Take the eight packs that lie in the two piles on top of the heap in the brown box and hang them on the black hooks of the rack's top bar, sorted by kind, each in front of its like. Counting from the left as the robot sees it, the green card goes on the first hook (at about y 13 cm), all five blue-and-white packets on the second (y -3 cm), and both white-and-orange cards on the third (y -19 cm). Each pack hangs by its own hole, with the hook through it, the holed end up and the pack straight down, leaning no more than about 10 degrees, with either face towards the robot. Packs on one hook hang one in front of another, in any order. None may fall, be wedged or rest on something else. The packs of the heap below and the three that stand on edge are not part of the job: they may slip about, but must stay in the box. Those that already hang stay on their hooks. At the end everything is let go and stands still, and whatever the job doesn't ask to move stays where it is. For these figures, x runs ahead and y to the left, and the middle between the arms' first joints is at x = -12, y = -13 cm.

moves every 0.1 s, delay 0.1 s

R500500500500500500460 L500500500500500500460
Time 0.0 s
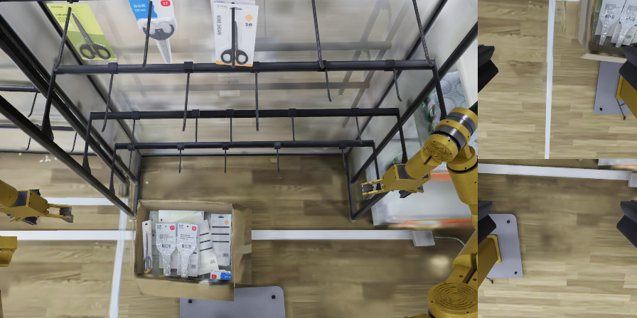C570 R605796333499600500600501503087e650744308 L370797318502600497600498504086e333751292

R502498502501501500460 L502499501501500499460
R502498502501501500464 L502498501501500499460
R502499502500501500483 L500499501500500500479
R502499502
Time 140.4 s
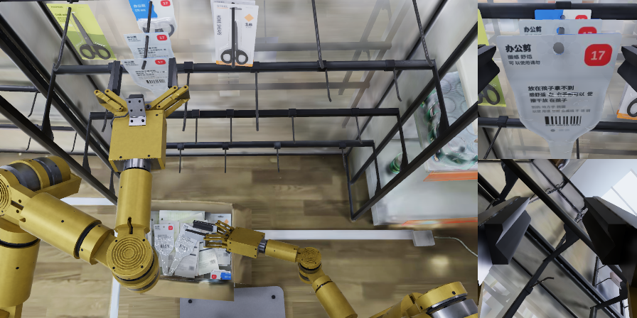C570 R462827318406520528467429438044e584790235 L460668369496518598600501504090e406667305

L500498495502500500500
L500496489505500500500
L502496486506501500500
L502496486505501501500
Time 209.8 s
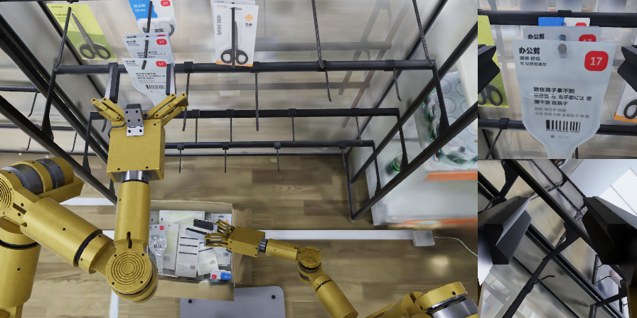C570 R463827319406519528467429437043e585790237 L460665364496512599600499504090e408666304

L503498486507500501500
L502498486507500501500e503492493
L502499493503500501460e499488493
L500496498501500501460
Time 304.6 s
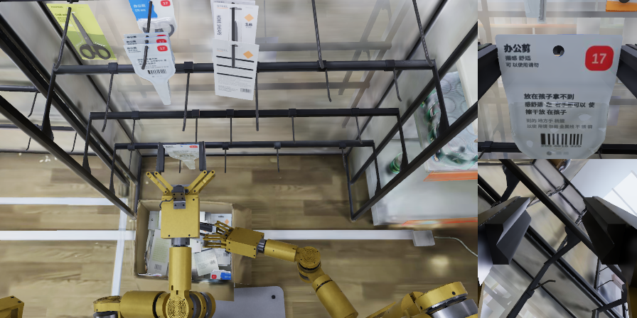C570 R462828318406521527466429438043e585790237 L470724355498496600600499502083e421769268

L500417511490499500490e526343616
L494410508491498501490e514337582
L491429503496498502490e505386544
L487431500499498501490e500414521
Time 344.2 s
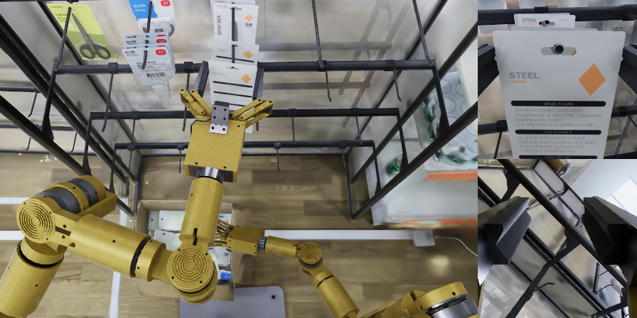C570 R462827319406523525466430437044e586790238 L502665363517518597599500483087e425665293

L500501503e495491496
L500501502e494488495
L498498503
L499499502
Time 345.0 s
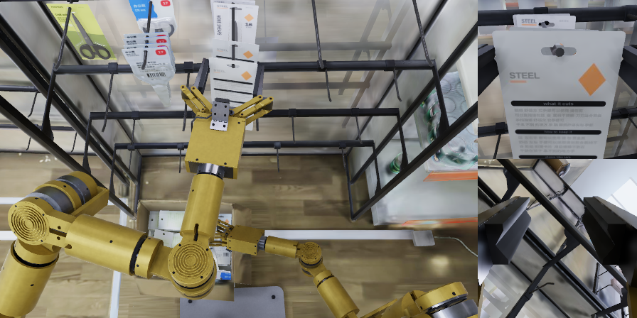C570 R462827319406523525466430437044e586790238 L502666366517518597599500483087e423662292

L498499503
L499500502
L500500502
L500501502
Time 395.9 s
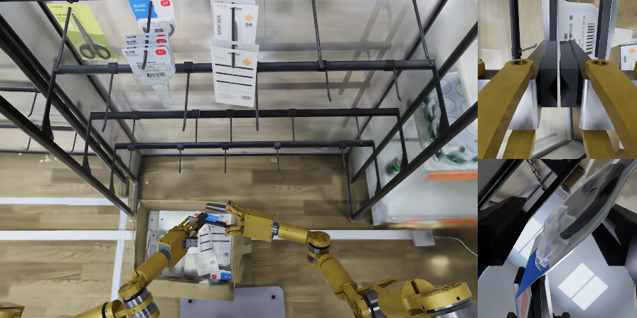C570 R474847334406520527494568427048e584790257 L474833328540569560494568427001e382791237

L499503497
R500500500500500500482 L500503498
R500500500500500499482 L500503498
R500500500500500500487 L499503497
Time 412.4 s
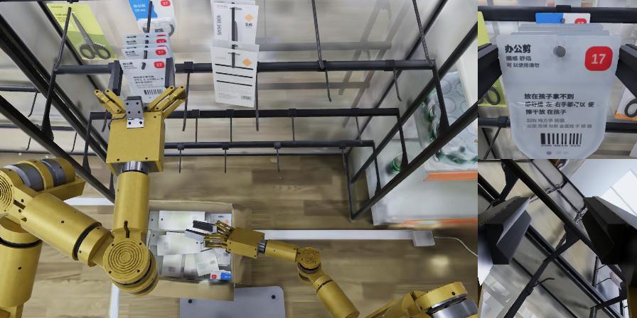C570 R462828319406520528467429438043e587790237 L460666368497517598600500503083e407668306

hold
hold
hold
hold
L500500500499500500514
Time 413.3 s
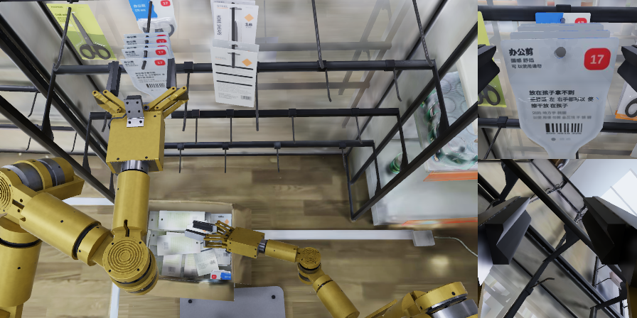C570 R462828319406520528467429438043e587790237 L460666368497518598600500503090e406668306

hold
hold
L500499494502499501500
L501498488505499501500
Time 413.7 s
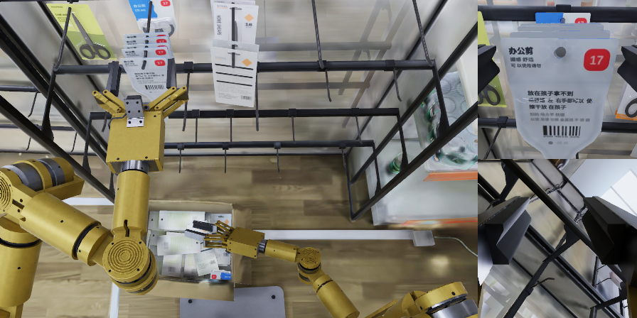C570 R462828319406520528467429438043e587790237 L459666368496517598600500504090e407668305

L503498486506500501500
L503498486505501501500
L503498486505501501500e503493494
L503498485506500501500e504491492
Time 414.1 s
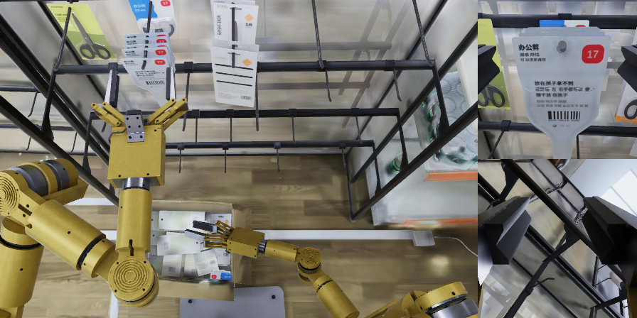C570 R462828319406520528467429438043e587790237 L460666362496509600600500504090e409667304

L501497487505500501500
L502499494503500500460
L501500500501500500460
L500500501500500501460e495490495
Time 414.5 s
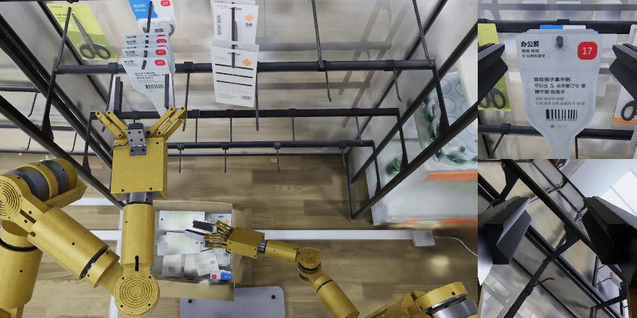C570 R462828319406520528467429438043e587790237 L460665359495504600600500505060e410665302

L500500501500500500474e494488494
L499497501501500500491
hold
L499500505
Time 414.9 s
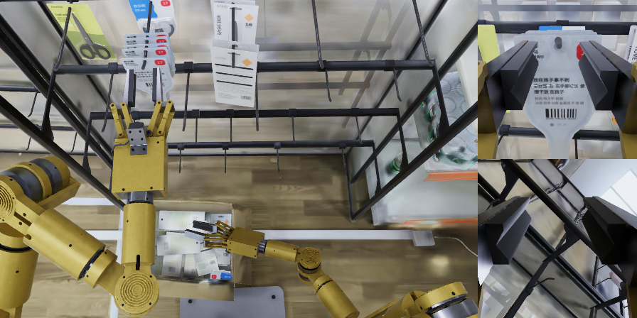C570 R462828319406520528467429438043e587790237 L460665359496504600600500504034e409663302

L499500509
L498500511e493496500
L498500511e493496500
L498499511
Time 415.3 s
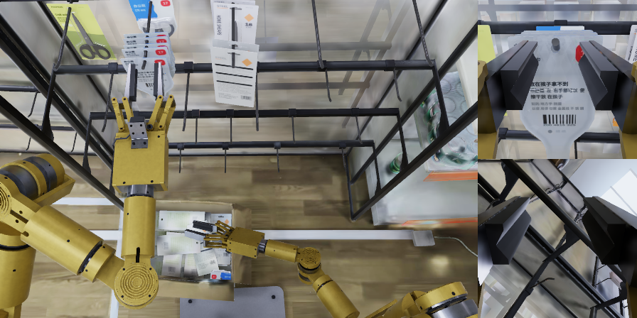C570 R462828319406520528467429438043e587790237 L460665363496504600600501504034e407663302

L498500511
L498501509
L499501506
L500498498
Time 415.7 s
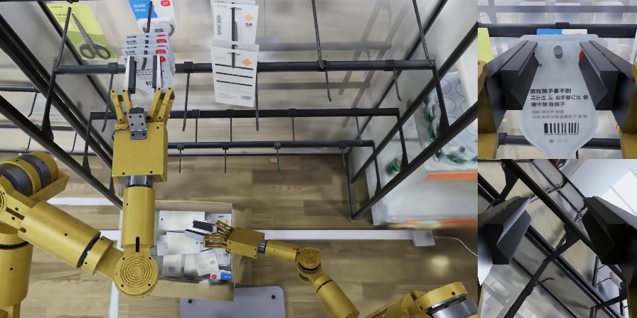C570 R462828319406520528467429438043e587790237 L460665366496504600600500504034e405662302

L500495491
L501493488
L502494489
L502495490
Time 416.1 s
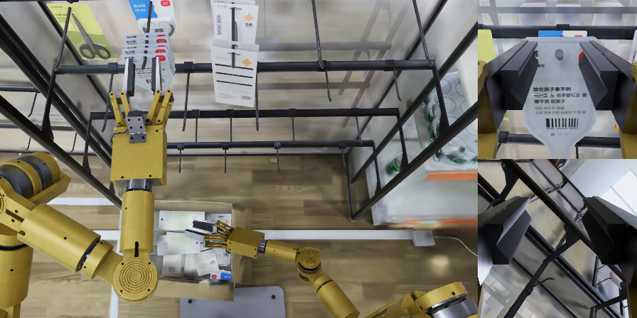C570 R462828319406520528467429438043e587790237 L460663362496504600600500504034e406661301

L501495491
L501496494
L501488484
L502480472
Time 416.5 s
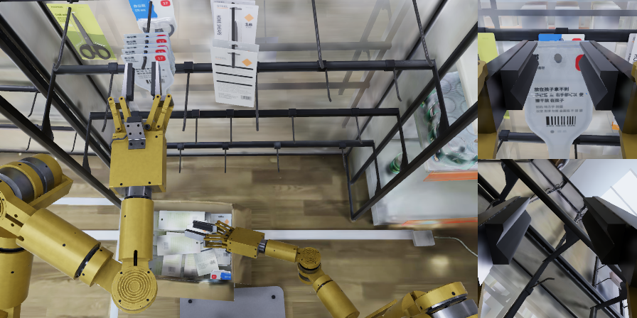C570 R462828319406520528467429438043e587790237 L460659357496504600600500504034e408659298

L503485480
L503494494e500492492
L500499500e498495496
L499498500
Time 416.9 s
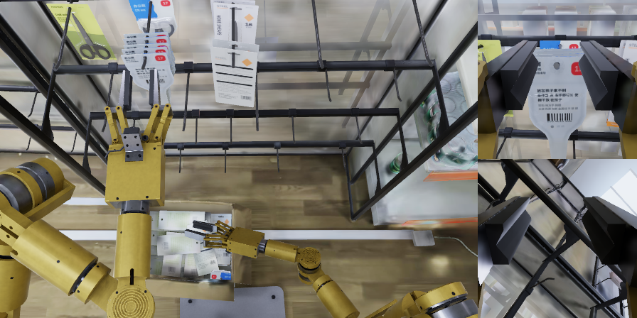C570 R462828319406520528467429438043e587790237 L461657354496504600600500504034e409656295

L500500500
hold
R508503503502500500500e504501499
R532510510507500498500e518504500
R563517519513499494500e538506501
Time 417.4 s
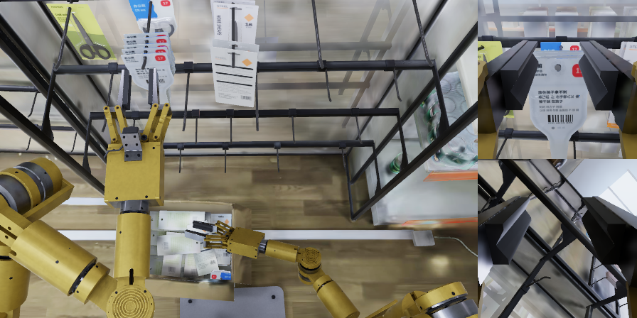C570 R466829319406519528467433434043e592791238 L461656354496504600600500504034e409655295

R589519525520498492500e554506504
R602511527525497491500e565503506
R604499523527495490500e569498508
R596487518529492490500e567492510
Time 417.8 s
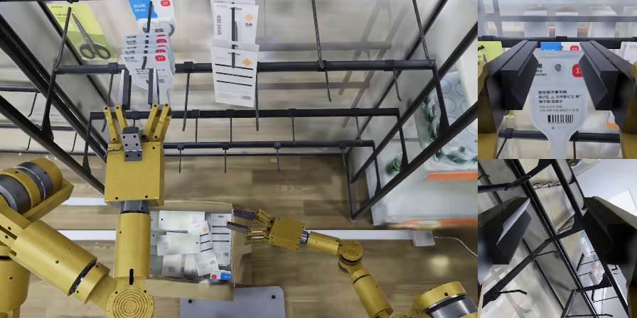C570 R510829329406519529466469411043e615791239 L461656354496504600600500504034e409655295

R581480512527492491500e559489511
R560479507521493492500e546488508
R535486501513495495500e529492506
R514495501505498498500e512496503
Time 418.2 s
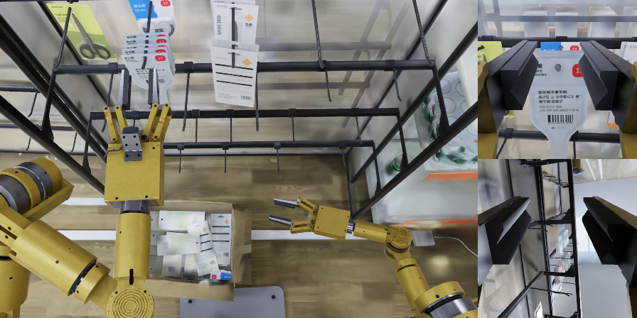C570 R531822333406520528471497404043e631789241 L461656354496504600600500504034e409655295

R503501500
hold
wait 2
L503504501498501501500e500502502
L510517504495504504500e501508507
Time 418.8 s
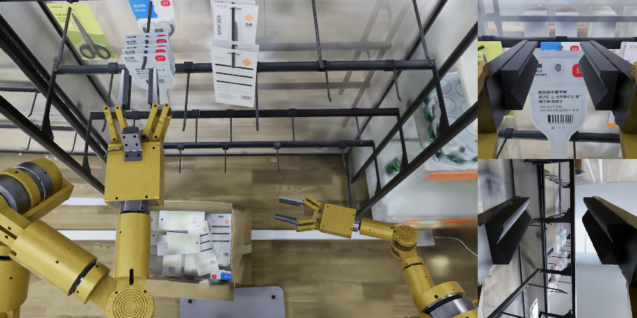C570 R532822332406520528471497404043e633788242 L461657354496504600600501504034e409657296

L520533507491508507500e501517514
L529549508487512510500e502526521
L537563506484515512500e502535525
L542572502482519513500e502543527
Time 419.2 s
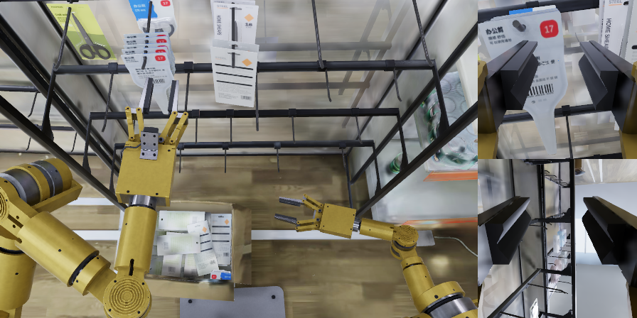C570 R532822332406520528471497404043e633788242 L472675356510522597598516486034e409666303

L544578496481522513500e501551528
L545580489481524511500e501558526
L544578482482525509500e500563523
L541573477484525507500e499566518
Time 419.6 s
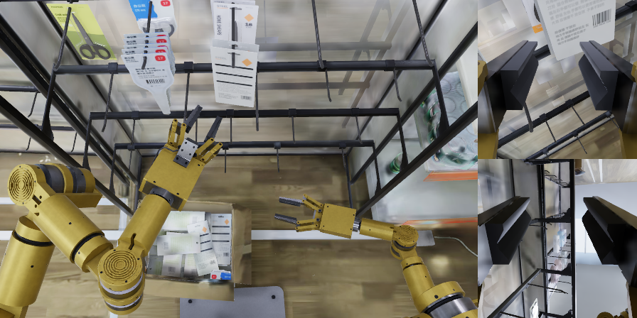C570 R532822332406520528471497404043e633788242 L492706351536549580582525448034e410688312

L537566473486525504500e497567513
L532557472487524501500e496566508
L526548474489521499500e496562502
L521539476491518498500e496557498
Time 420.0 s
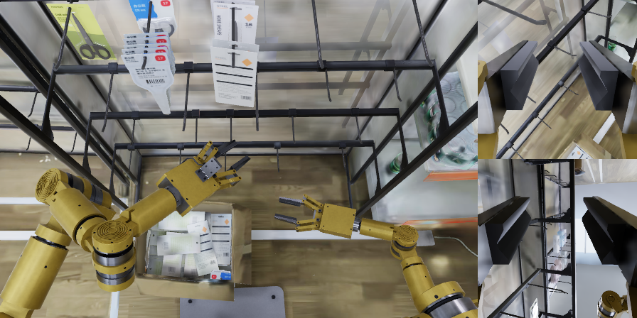C570 R532822332406520528471497404043e633788242 L506729340558562553556517419034e408712316

L516531479493515497500e497549495
L512524484494511497500e496540493
L508517489496508497500e497530494
L504510494498505498500e498518496
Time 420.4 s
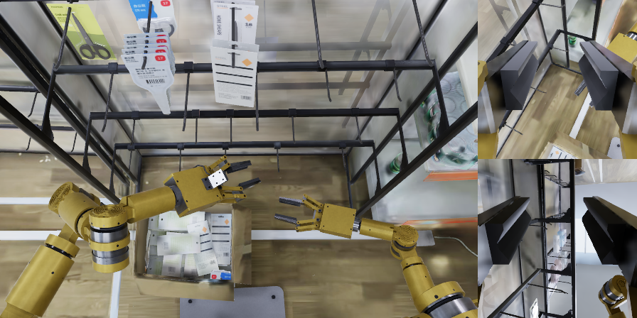C570 R532822332406520528471497404043e633788242 L511738333569563537541509409034e407729315

L501505498e499507498
hold
hold
hold
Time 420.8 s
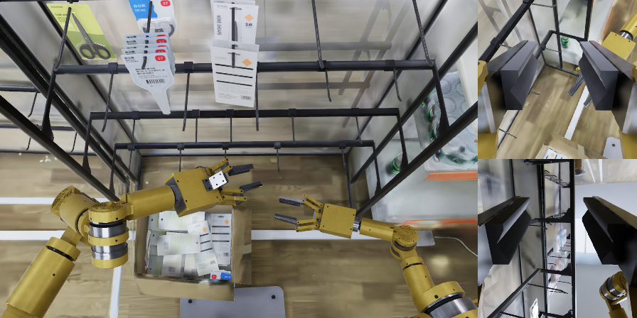C570 R532822332406520528471497404043e633788242 L512739332569562536540508409034e406733314

hold
L499506503499499500500e499503499
L495522511496498502500e495514497
L487546521491497504500e489528493
L479572528487495505500e482541488
L468598530484493507500e475552481
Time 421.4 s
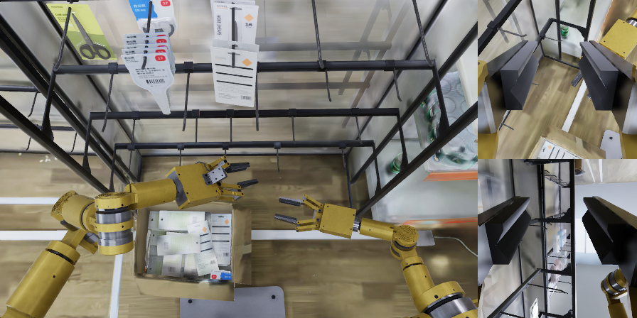C570 R532822332406520528471497404043e633788242 L508756339565569531542501409034e402743310

L455622525481493509500e470558473
L442643513479493511500e466561465
L427658496478493513500e463559457
L452598490486495508500e476535471
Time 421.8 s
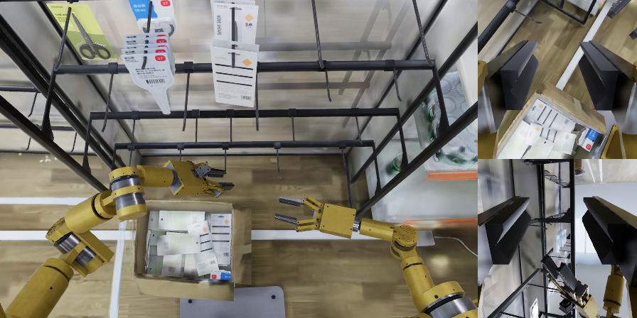C570 R532822332406520528471497404043e633788242 L486811346551584516551485415034e390763299

L444599477486495508500e475532468
L419631459483497512500e467538454
L437597463487497510500e476526466
L437587452487498509500e477521466
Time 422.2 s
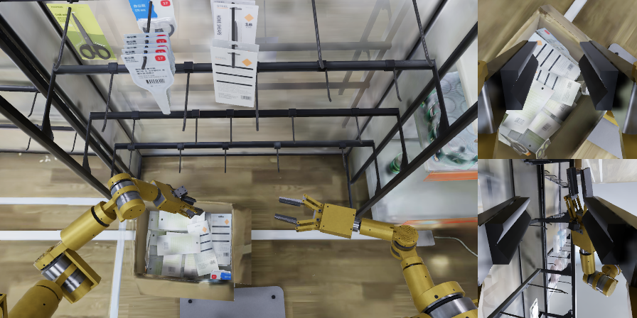C570 R532822332406520528471497404043e633788242 L461852334539592501557477421034e378777285

L414605433485499512500e471523456
L436573447488498509500e479515468
L442559446490499508500e482511471
L432563436489500509500e480510467
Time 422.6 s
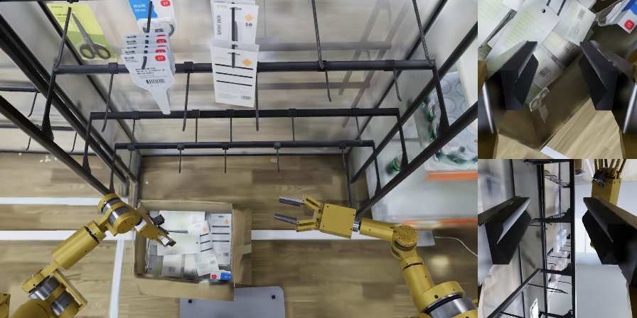C570 R532822332406520528471497404043e633788242 L431885311526596486561472426034e368784270

L430558431488500509500e480508467
L458532457493500505500e488504480
L483513482497500502500e495501492
L496503496
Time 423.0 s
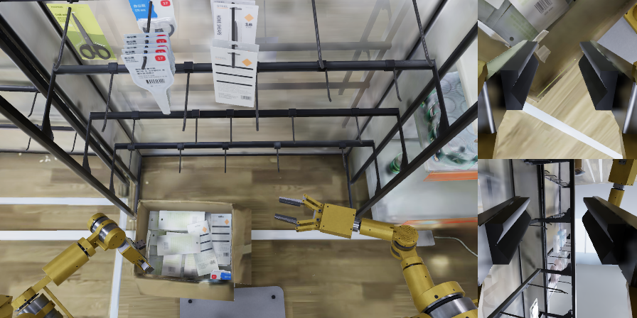C570 R532822332406520528471497404043e633788242 L415898296519595477563470428034e364786263

hold
hold
hold
L500501500500500500511
L500502500500500500511
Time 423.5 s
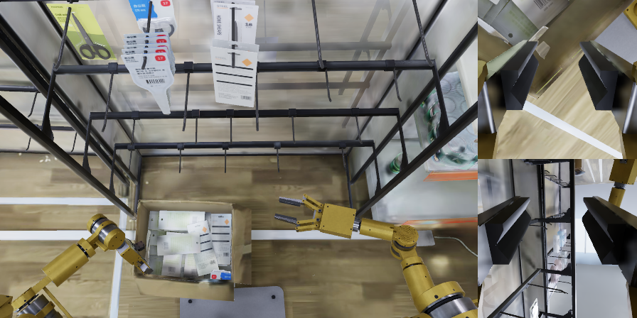C570 R532822332406520528471497404043e633788242 L415898296519595477563470428037e364786263

L499503500500500500508
L499503500
L500502500
L500502500
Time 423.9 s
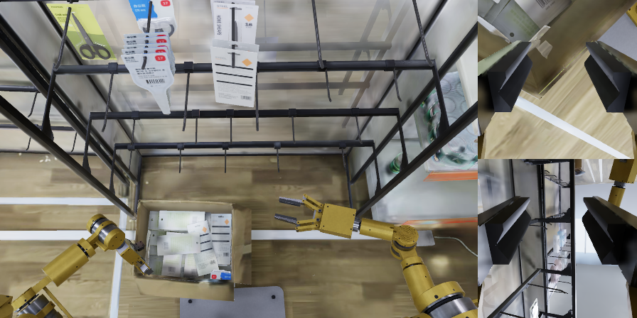C570 R532822332406520528471497404043e633788242 L414899296519596477563470428044e364786263

L500503500
L500502500
L500502500
L500502500
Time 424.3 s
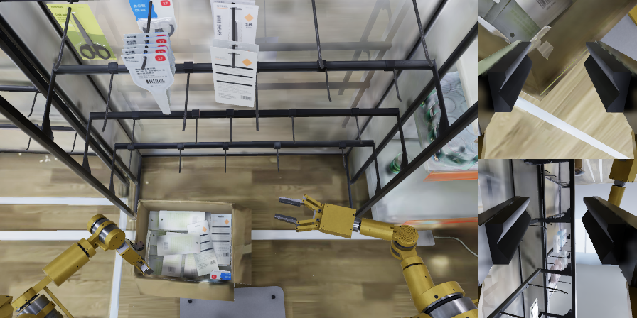C570 R532822332406520528471497404043e633788242 L414900296519596477563470428044e364786263

L500502500
L499503500
L499503500
L500503499
